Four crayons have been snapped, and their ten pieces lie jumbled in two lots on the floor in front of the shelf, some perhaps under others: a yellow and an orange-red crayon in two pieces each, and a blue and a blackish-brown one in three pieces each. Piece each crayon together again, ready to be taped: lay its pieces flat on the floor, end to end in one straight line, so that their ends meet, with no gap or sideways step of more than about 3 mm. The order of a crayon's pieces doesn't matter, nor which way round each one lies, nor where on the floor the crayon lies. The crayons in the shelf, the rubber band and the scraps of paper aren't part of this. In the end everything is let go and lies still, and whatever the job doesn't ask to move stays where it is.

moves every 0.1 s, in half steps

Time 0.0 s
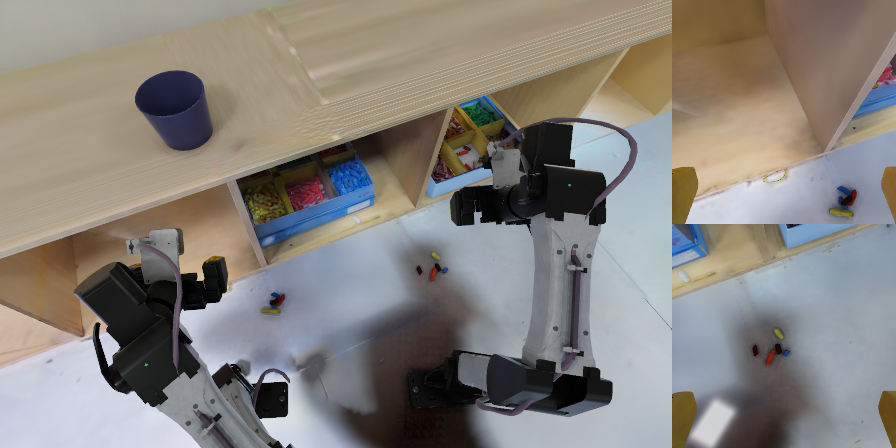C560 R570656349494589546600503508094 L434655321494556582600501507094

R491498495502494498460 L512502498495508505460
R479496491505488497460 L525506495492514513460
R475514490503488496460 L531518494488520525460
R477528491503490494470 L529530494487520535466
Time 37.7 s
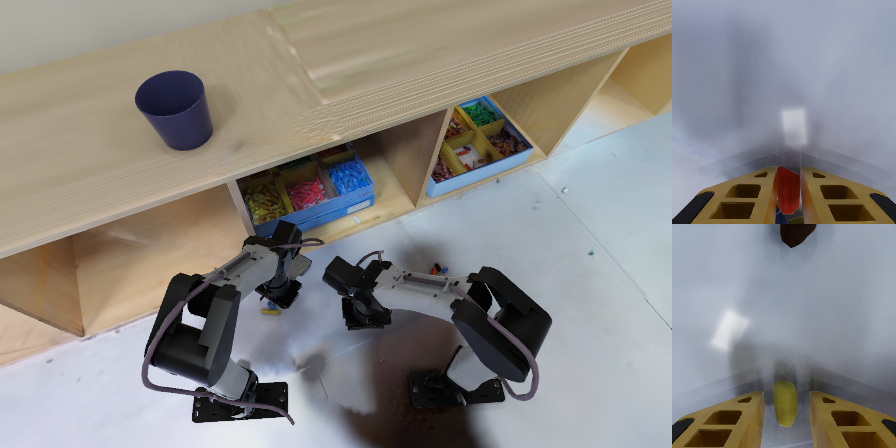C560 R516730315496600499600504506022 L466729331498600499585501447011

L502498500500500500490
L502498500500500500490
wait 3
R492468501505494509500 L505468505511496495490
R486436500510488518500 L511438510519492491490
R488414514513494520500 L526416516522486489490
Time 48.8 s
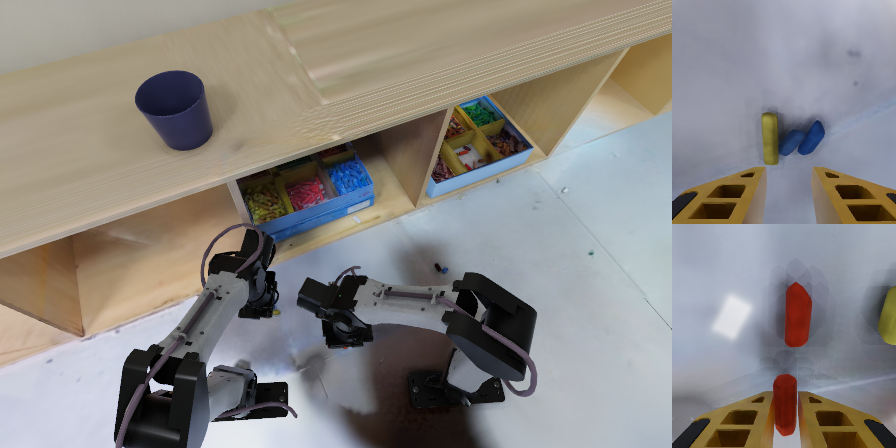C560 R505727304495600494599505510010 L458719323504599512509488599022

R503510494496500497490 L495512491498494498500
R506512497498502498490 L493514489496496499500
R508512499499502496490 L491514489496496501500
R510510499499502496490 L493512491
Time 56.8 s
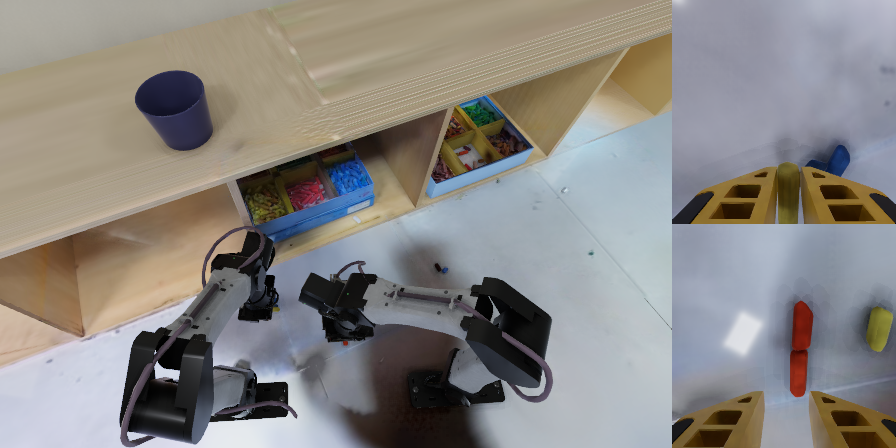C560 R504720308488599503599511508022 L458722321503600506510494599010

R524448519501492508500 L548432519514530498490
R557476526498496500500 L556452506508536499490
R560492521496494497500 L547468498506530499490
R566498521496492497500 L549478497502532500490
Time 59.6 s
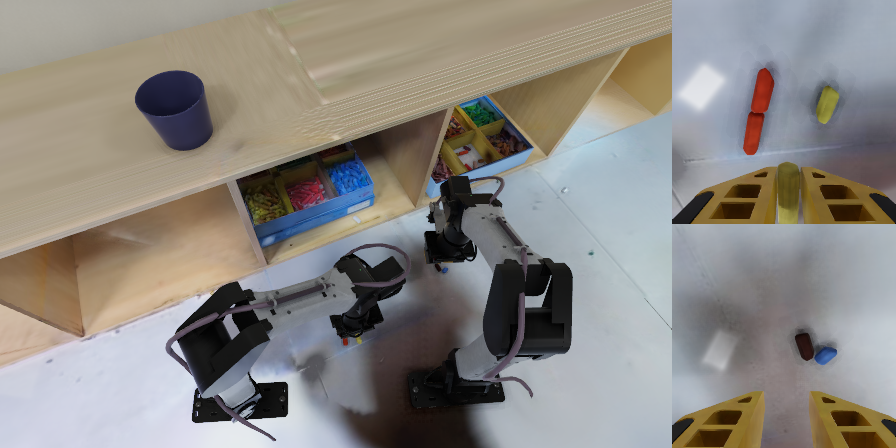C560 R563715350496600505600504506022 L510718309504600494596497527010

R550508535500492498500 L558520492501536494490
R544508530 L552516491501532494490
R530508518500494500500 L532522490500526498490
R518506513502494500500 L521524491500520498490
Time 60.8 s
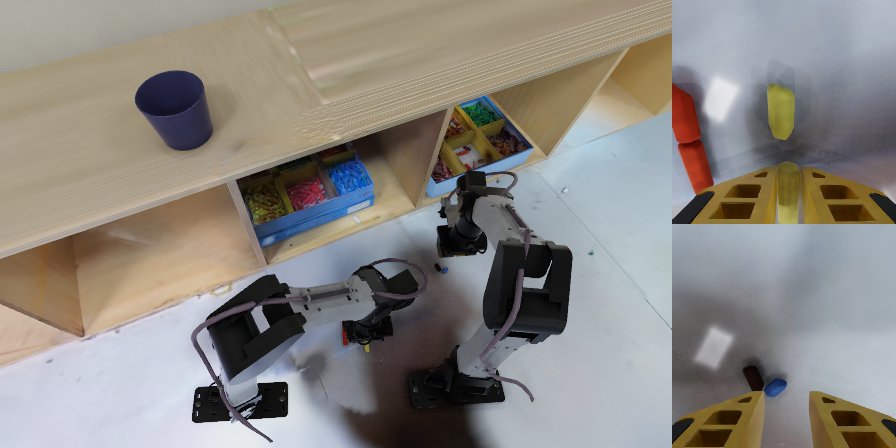C560 R571719356497600504600502507022 L516727307503600492600498506010

R504524474490502503500 L489512505
R501522476492502503500 L491510505
R501518476492502503500 L493506505
R499516476492502503500 L493506505
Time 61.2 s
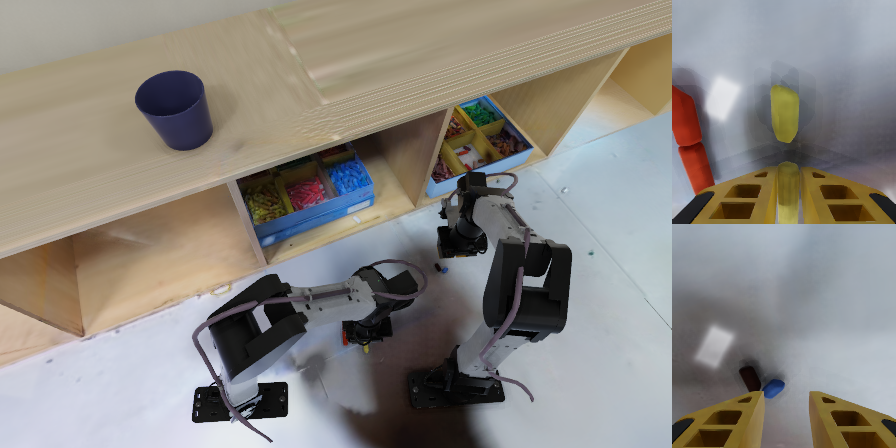C560 R571720355497600503600503507022 L515728307502600492600499505010

R499516478492502503500 L493506505
R499516478492502503500 L493506505
R499516478494502503500 L493506505
R499516478494502501500 L493506505
R499516478494500503500 L493506505
R499514478494500503500 L493504505
R499514478494500503500 L495502505
R499514478494502503500 L497500504
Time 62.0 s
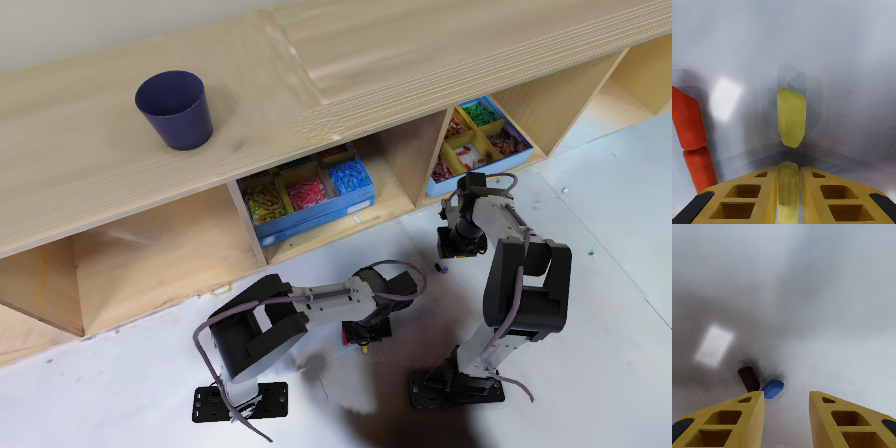C560 R572720355497600503600502507022 L515728307501600492600500505010

R499514478494502503500
R499514478494502503500
R499514478494502503500
R499514478494502503500
R498510484
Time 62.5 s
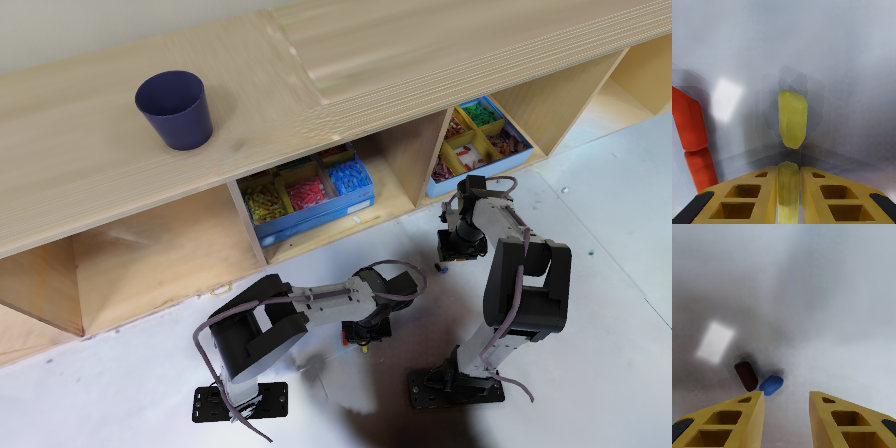C560 R572722353497600501600503506022 L515728307500600493600500505010

R497504492
R499500496
hold
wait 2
R485480506508488503500 L501500506504498501490
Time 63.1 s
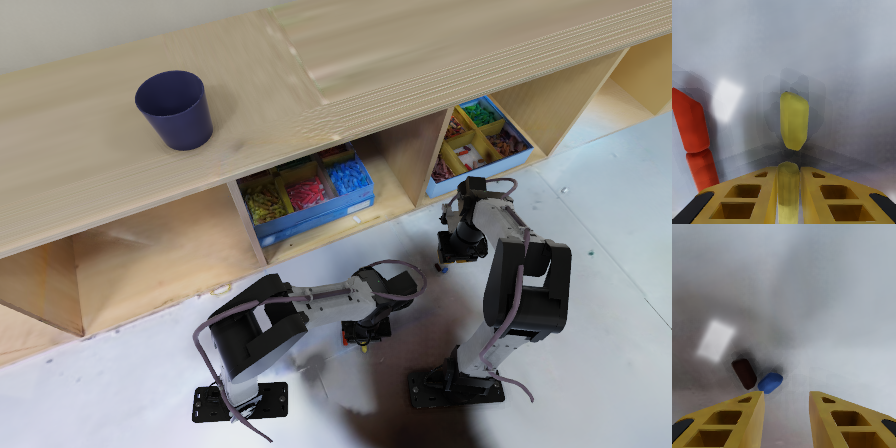C560 R572722353497600500600503506022 L514728307500600493600500505010

R472460514518476504500 L502500512508500499490
R472462514518476504500 L503500510506500501490
R466470509516470502500 L500498512508500501490
R461486503512464502500 L502498516510500501490
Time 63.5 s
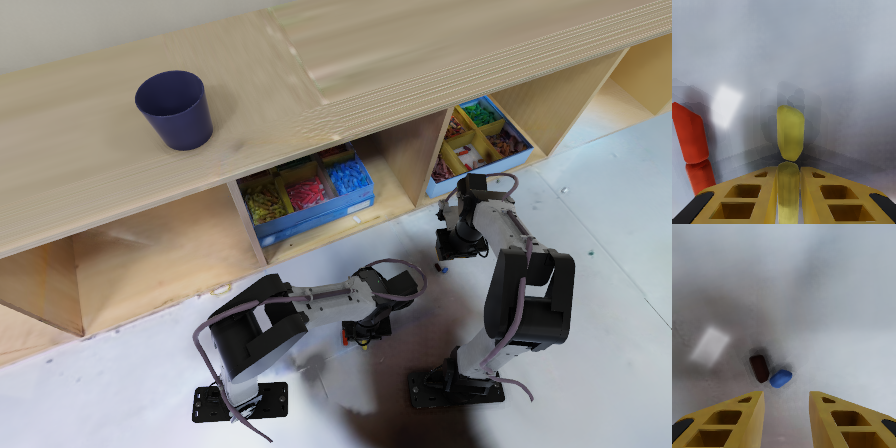C560 R569718354496600507599503515022 L515728309500600497600500505010

R456494500510460499500 L504498517510500499490
R456494500512458500500 L502498512508500499490
R464494501512462500500 L501498508
R474494500510468499500 L499498504
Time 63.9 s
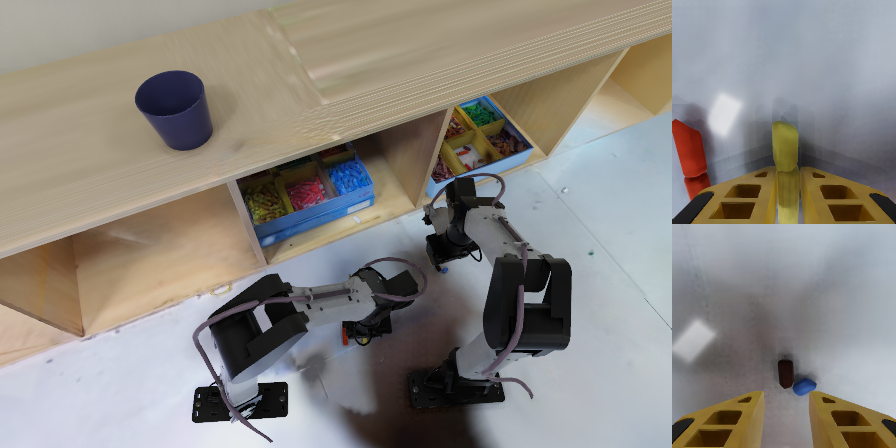C560 R564719354495599510595502532022 L515729311500600500600500505010

R486500500504480499500
R494504499500488498500
R498508498498494498500
R501512496
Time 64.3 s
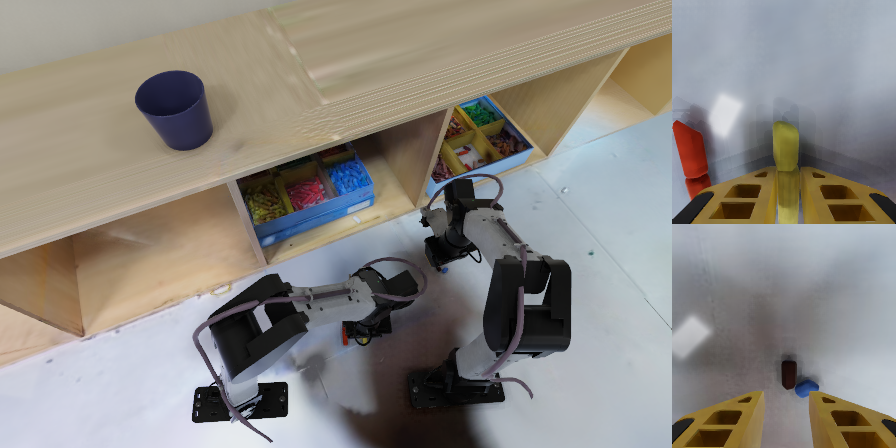C560 R563719353495599510593501536022 L515729311500600500600500505010

R503516496496498497500
R505518495494498497500
R505516497494498497500
R505514497
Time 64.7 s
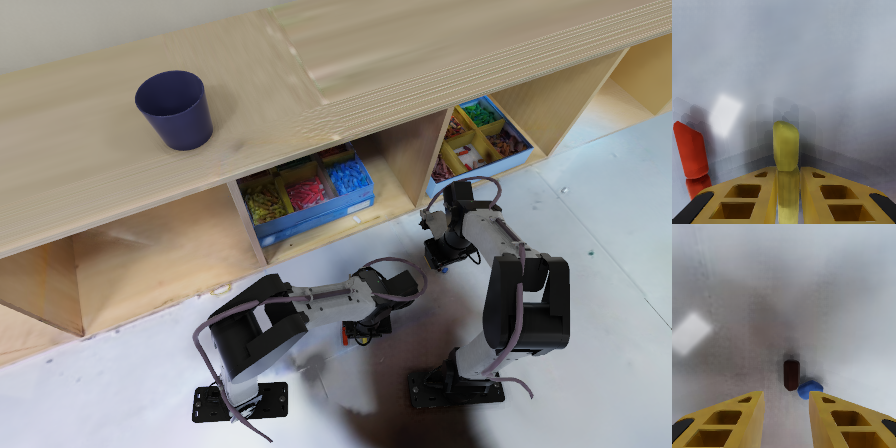C560 R563721352495600508593502536022 L515729311500600501600500505010

R502508498
R502506500
R502506500
R502506500
R502506500
R502506500
R502506500
R502504500
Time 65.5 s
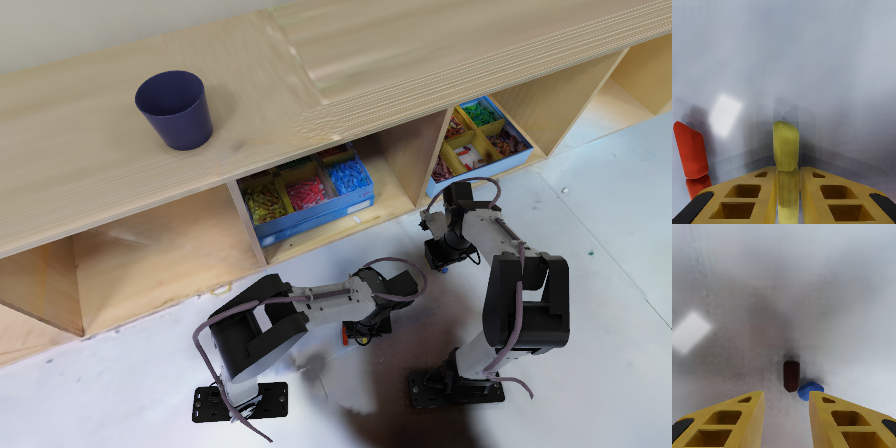C560 R564721352495600508593502536022 L515729311500600501600500505010

hold
hold
hold
R501514504498502498500
R503526506496504499500
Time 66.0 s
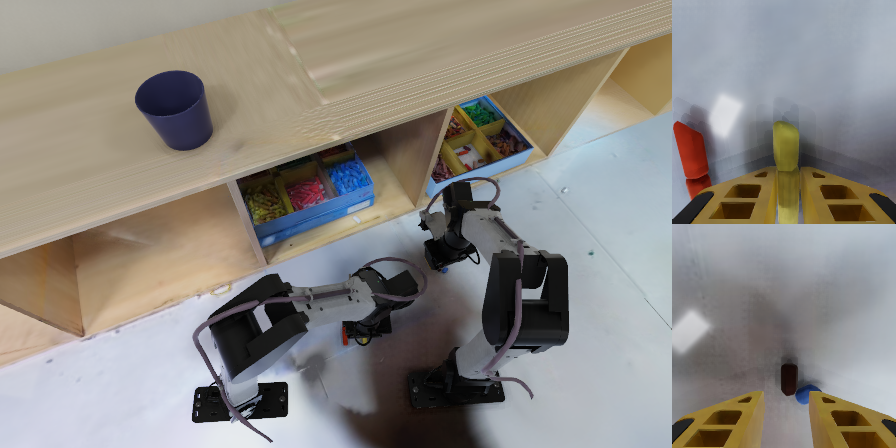C560 R564723353496600507593501537022 L515729311500600501600500505010

R501522504496504499500
R502522500494506499500
R502518502496508499500
R502518502496508499500
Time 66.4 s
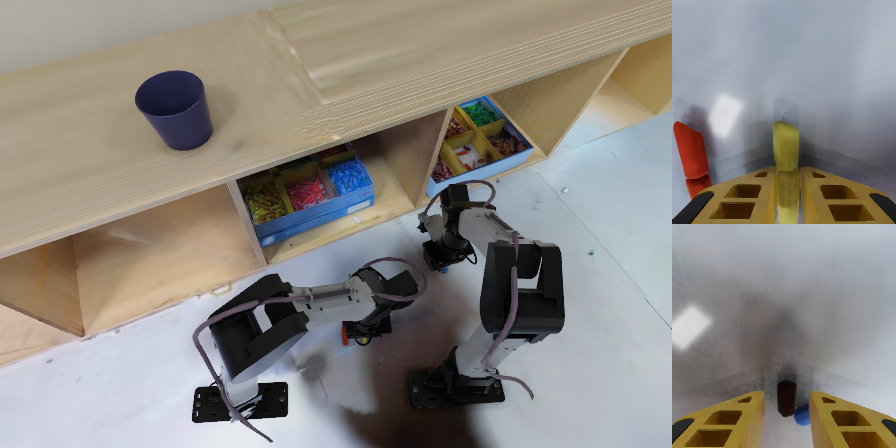C560 R564727353496600504593502536022 L515729311500600501600500505010

R500514500496508499500
R500512500496506499500
R500512500496506501500
R500508502
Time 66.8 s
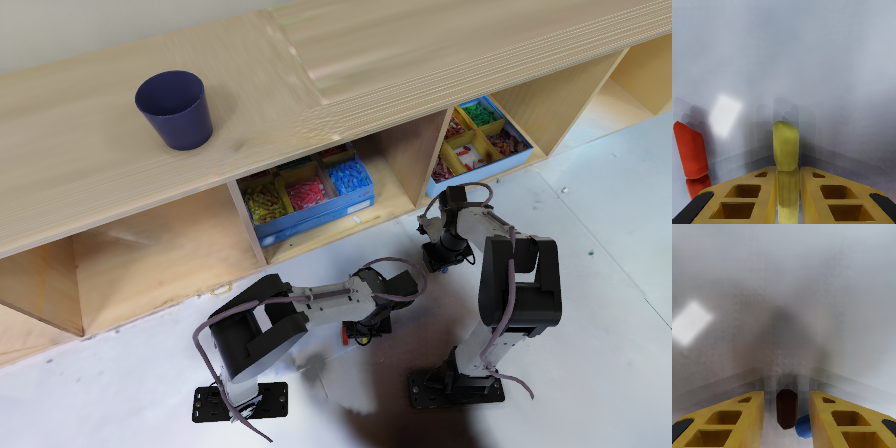C560 R564729352496600501593503535022 L515729311500600501600500505010

R499504504
R501500504
R502500500500506500500
R503500496498506498500
R503500494496504497500
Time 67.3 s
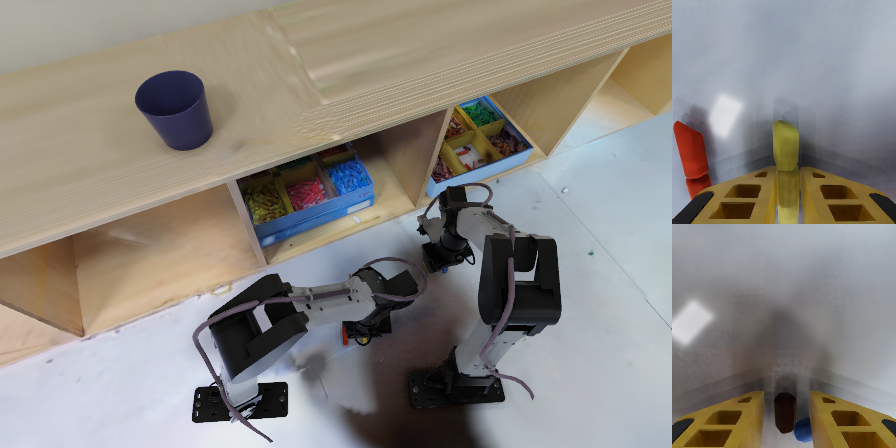C560 R564730353497600501594503535022 L515728311500600501600500505010

R503500492496504497500
R501500492496504499500
R501500494
R499500496
R499500496
R499500496
R499498496
R499498496
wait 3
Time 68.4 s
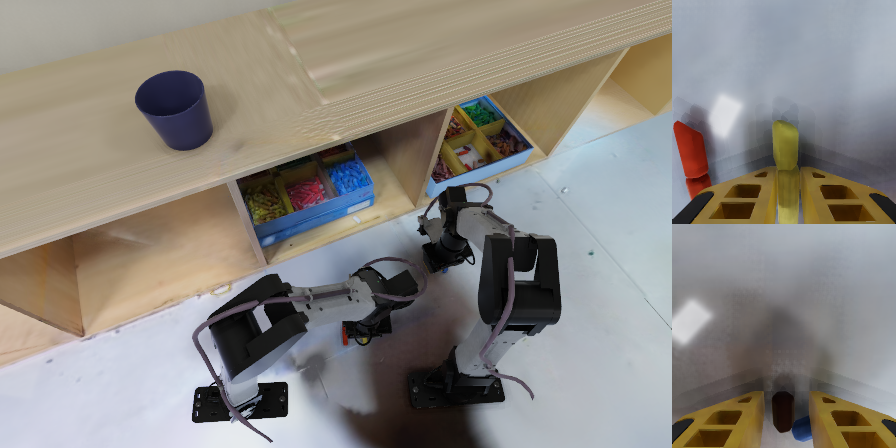C560 R565730352497600501594502535022 L515728311500600501600500505010

hold
hold
hold
hold
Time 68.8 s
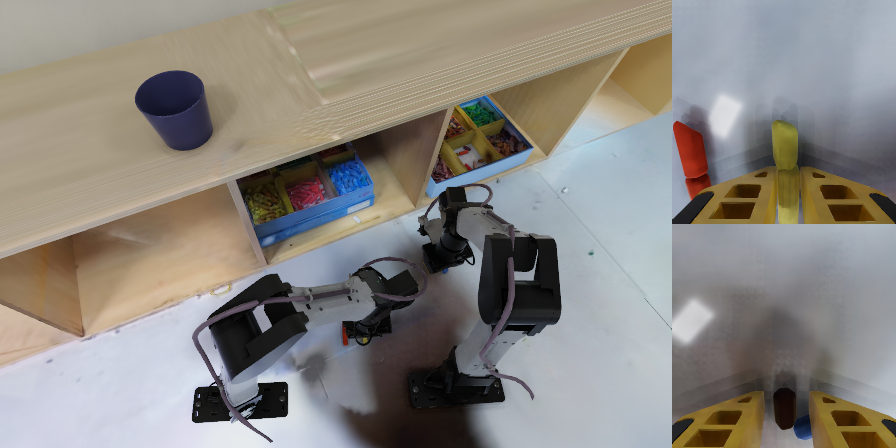C560 R565730352497600500594503533022 L515728311500600501600500505010

hold
hold
R500498502500500500478 L500500500500500500514
R499498504502500500478 L500500500500500500513
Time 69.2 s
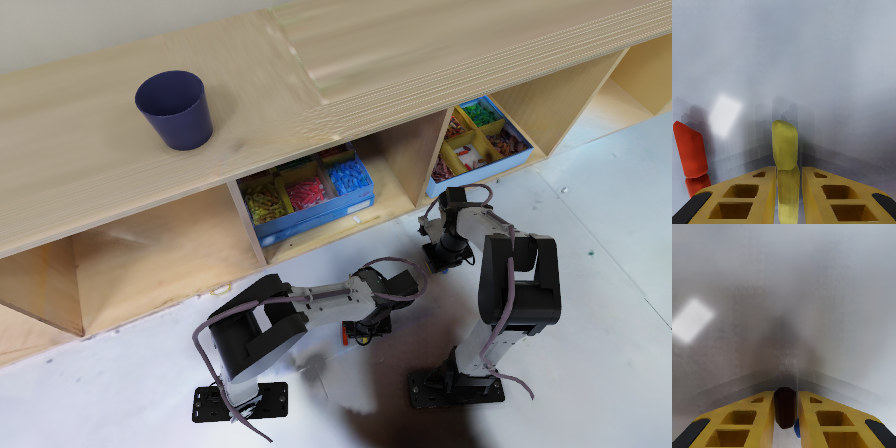C560 R565730352497600500594503533011 L515728311500600501600499505017

R499498504502500500490 L500500500500500500510
R499498504502500500490
R499500504502500500490
R499500504
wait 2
R497466506510494499490 L506466499503496492500
R492432513520488501490 L514432498506492483500
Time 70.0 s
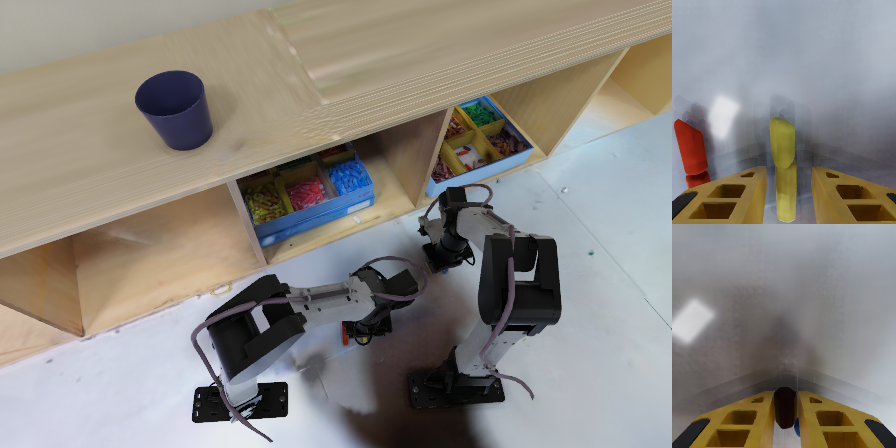C560 R565729351497600500594502533010 L516726311503600502600497505022

R479408517522492501490 L511416508509482481500
R467402522522496501490 L500420514506474487500
R451432507512500500490 L462462513500468498500
R443462486506506499490 L431492515497464504500
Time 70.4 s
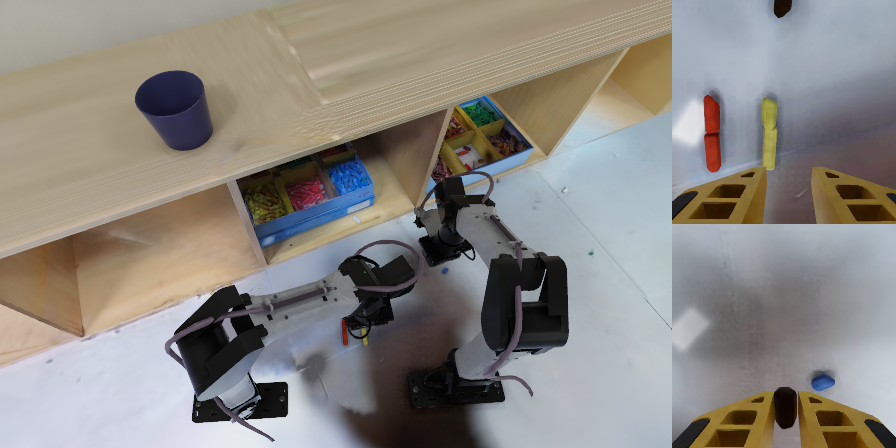C560 R559718351497600505593501536010 L515713314512599508598487515022

R443478472500510500490 L413510512495462509500
R440482467500514500490 L404518511494462511500
R436486465500516500490 L405518513497460510500
R446488468500516500490 L418516511497466508500
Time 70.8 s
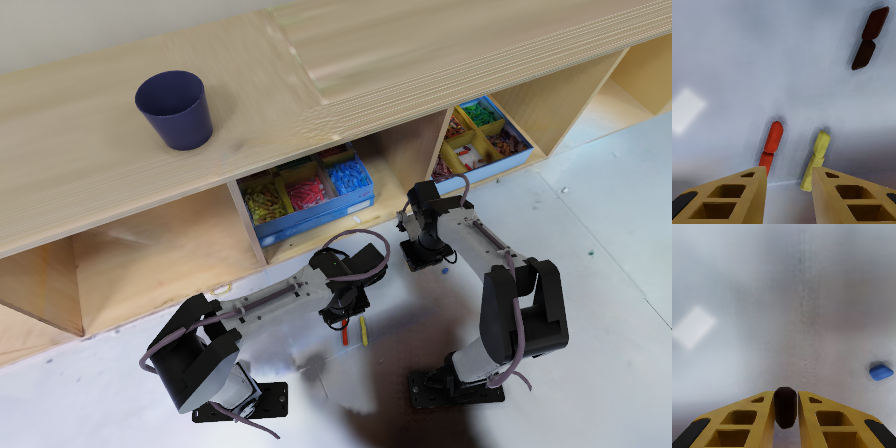C560 R548715347497600504594501534010 L502712318509599510593488534022

R444492470498518498490 L418514511497466508500
R437494473498518498490 L413518512495464507500
R442494480500516498490 L420518509495466507500
R442496480500518500490 L420518511497466508500
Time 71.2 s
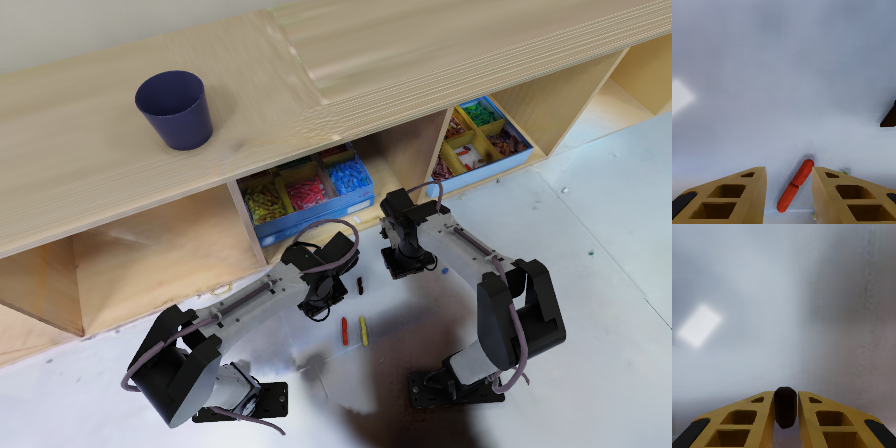C560 R538715341498600501596501529010 L490712323507599513585488551022

R436498479500518498490 L415520512497466506500
R442496482500516500490 L424520509497470506500
R438500483500516500490 L426522510497472506500
R430502482500518502490 L426522512497470506500
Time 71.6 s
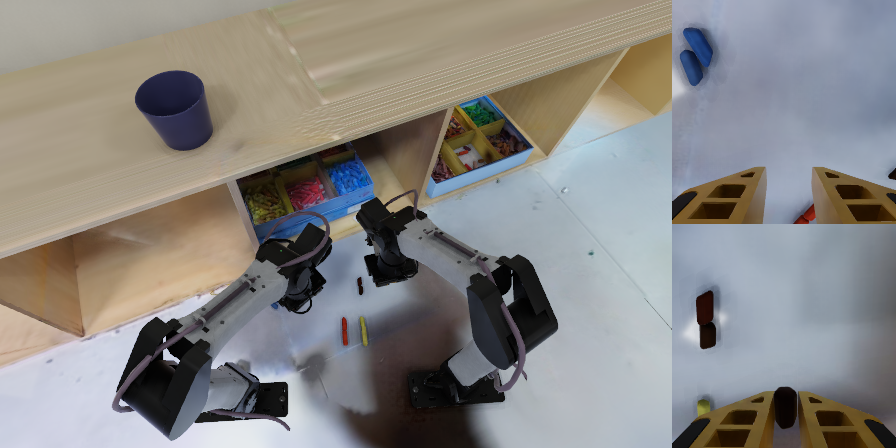C560 R528717336500600499597500524010 L478712327504599515575487565022

R430506482499516504490 L428524510497472506500
R430512480499516504490 L426524510497470504500
R432518480497516504490 L426526510497472504500
R432520482499514504490 L432528507497474504500
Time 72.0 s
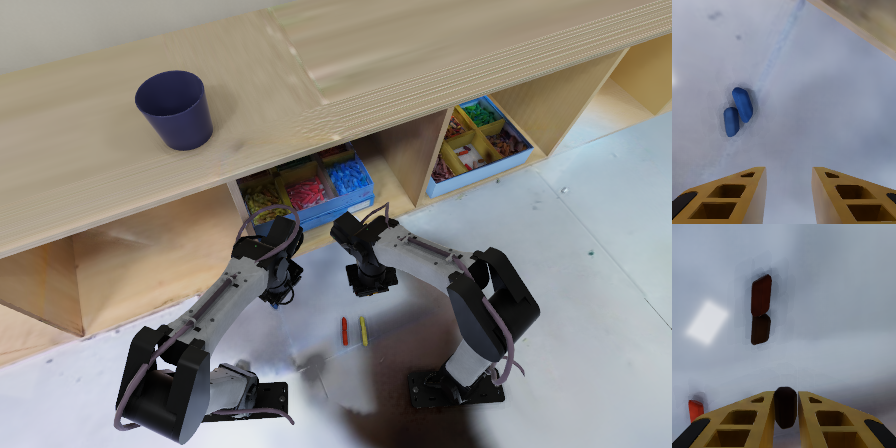C560 R520720332502600497598499520010 L468713331501598518563485577022

R451524487500514502490 L452532497494480503500
R467524491500512502490 L467534491492484503500
R479524493498510500490 L475534488490486503500
R485522490498506500490 L480536485488488502500
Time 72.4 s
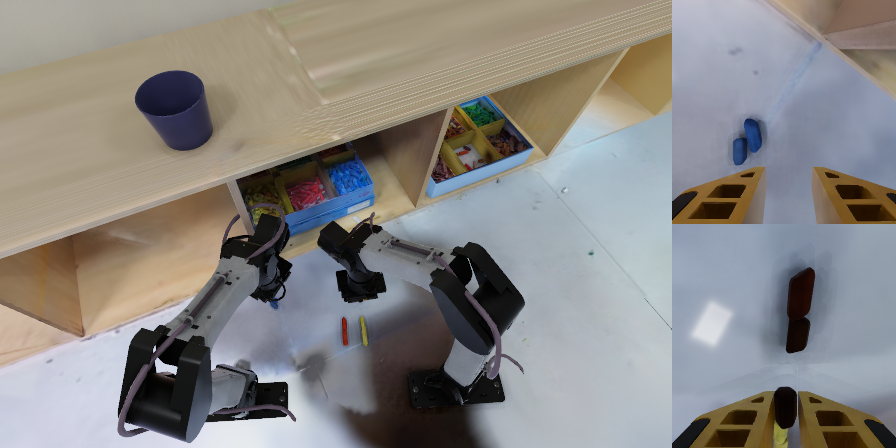C560 R515725329503600495599498514010 L462714333500598520554484582022

R489518490 L484536484487490504500
R497516494498504500490 L487538480485494504500
R509516495496504497490 L487538476485496506500
R513520494497504495490 L487538476485496506500
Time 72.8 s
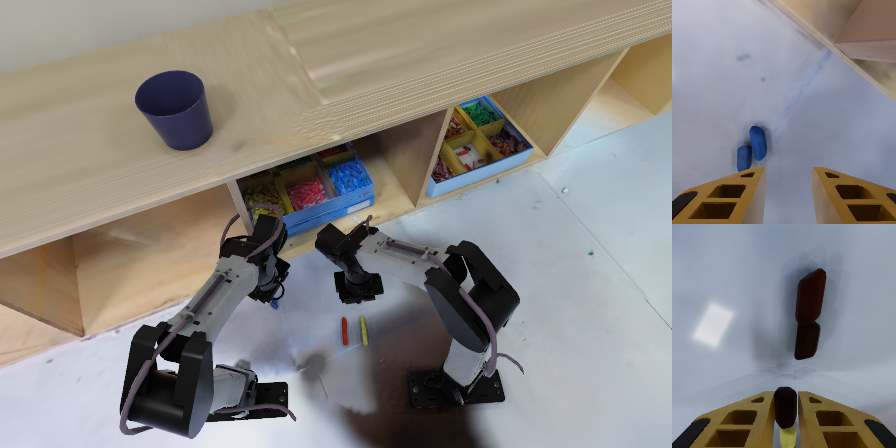C560 R514726329503600495599497512010 L461716333499598518553485584022

R515518496499504494490 L487540476485498506500
R516518498499504494490 L487538476485498506500
R514514500 L487534476485498506500
R512512500 L491530479487498504500
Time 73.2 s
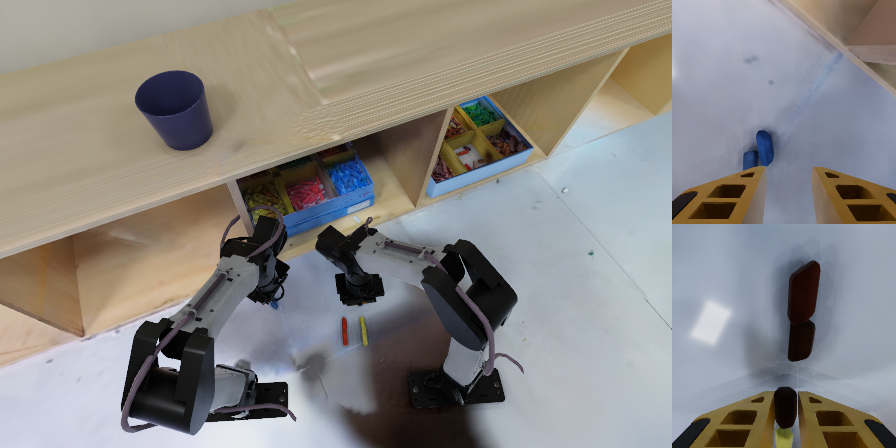C560 R515728328505600493599496511010 L460717332498599517553487584022

R512510502 L491528479489498505500
R510510501 L491528479489498505500
R510508501 L493528481489498505500
R510508503 L492526483490498503500
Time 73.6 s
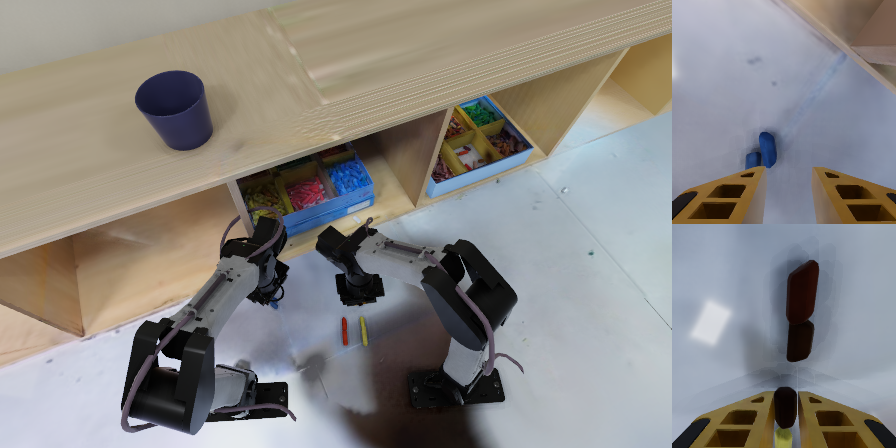C560 R515728328505600493599496511010 L460718332497599516553488584022

R510508503 L493526481490498503500
R510508503 L495526481490498503500
R510508501 L495526481490500503500
R510508501 L495526481490500503500
R508506501 L495526481488500502500
R508506501 L495526479488500502500
